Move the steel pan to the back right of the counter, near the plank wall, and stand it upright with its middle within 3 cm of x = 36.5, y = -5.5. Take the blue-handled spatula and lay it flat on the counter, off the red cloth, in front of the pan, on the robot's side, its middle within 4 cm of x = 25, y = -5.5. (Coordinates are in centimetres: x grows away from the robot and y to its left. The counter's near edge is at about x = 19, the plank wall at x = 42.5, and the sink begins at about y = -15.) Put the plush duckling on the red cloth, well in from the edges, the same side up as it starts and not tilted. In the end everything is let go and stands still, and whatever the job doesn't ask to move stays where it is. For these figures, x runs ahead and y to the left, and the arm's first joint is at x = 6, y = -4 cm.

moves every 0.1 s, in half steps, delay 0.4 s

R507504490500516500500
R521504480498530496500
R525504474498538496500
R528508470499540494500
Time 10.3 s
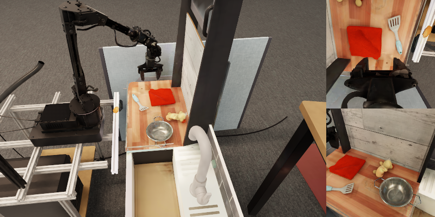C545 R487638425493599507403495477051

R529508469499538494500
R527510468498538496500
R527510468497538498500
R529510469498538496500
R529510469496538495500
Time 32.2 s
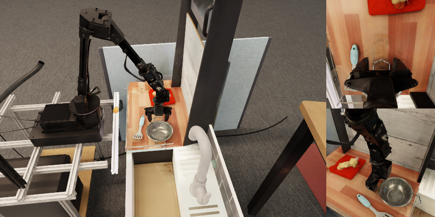C545 R496658386498600500600502507044

R500500500498500499465
R503500499499502497465
R502482501
R498464499
R498454499
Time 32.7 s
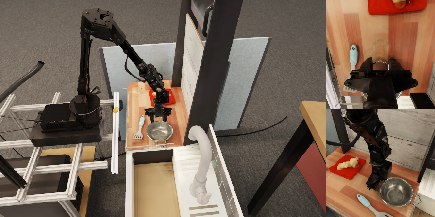C545 R496659386498600500600502508035

R502446501
R504464501
R503484499
R498496499
R498496499
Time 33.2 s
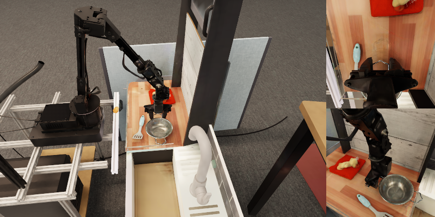C545 R496651386498600501600502508035

hold
hold
hold
hold
hold
hold
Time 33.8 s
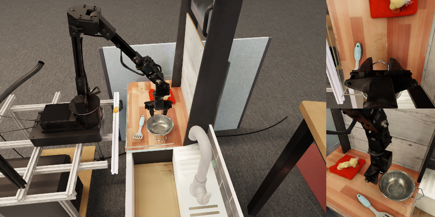C545 R496650386498600501600502507035

R522500518499496502490
R543502537499492502490
R551510545501488498490
R536522539501488503490
R529522532501492503490
R523516526
R513522516
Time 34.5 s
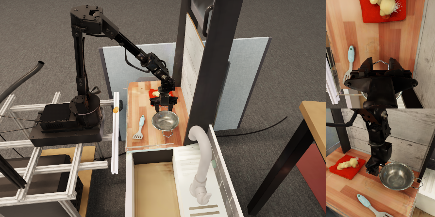C545 R503649391500600501599500511035

R506524509
R501524506
R504520505
R507518505501498498490
R507518505
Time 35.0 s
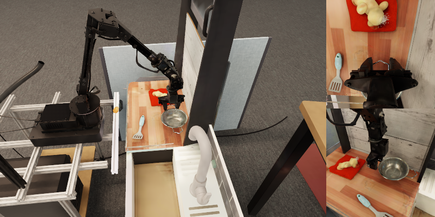C545 R507654396498600500599502516035

R505518506
R504514505
R502510504500498500516
R502504504501500498516
R505502503501500498514
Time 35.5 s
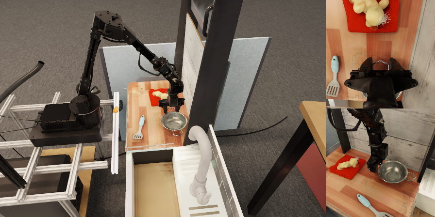C545 R508657396497600499599503516035

R501504503
R501504503
hold
hold
hold
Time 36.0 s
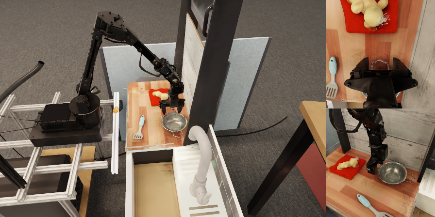C545 R509658396498600500599502516050

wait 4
R500482500
R500464500
R489448498
R479434495
R457442488
R441458486
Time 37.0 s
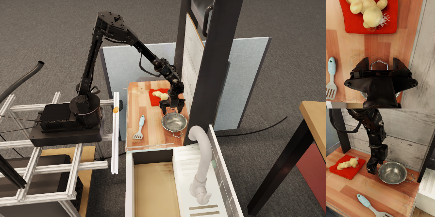C545 R508657396497600499599503517050

R440470485
R464480489
R470484491
R466484489
R466484489
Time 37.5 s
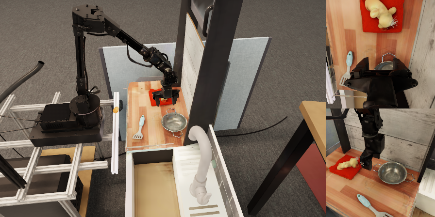C545 R500645395500600501599500517050

R472486491
R477490491
R478492492
R480492494
R481492492
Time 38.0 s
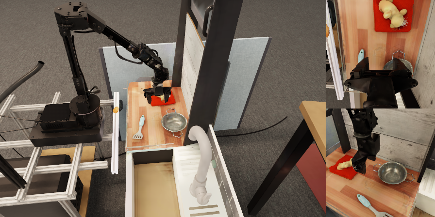C545 R494641394500600501599500517050

R481492492
R483494493
R487498494
R492500494
R493500495
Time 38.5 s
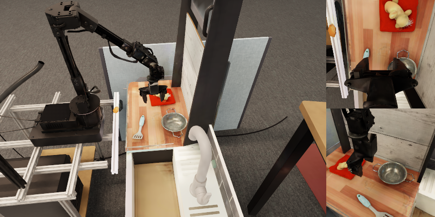C545 R491639393500600502599500517050

R493500495
R493500495
R496500495
R498500496
hold
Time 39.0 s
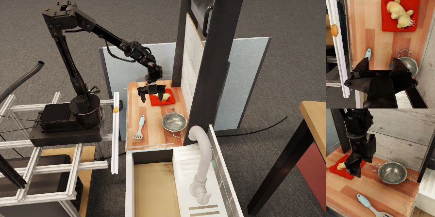C545 R490639393500600501599500517050

hold
hold
hold
hold
hold
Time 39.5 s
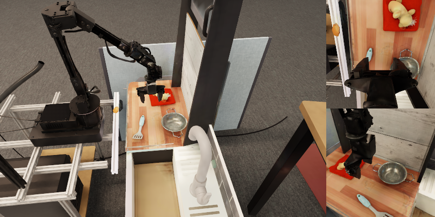C545 R489639393499600501599501517050

hold
hold
hold
hold
hold
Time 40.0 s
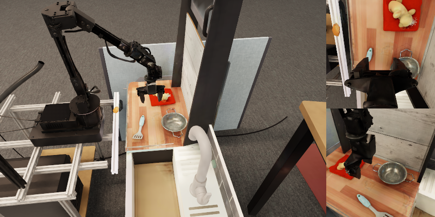C545 R489639393499600501599501517050

hold
hold
hold
hold
hold
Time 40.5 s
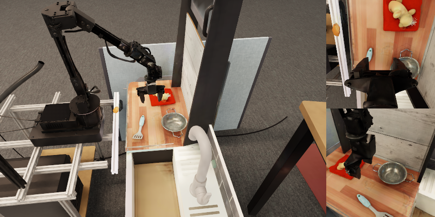C545 R489639393499600501599501517050

done
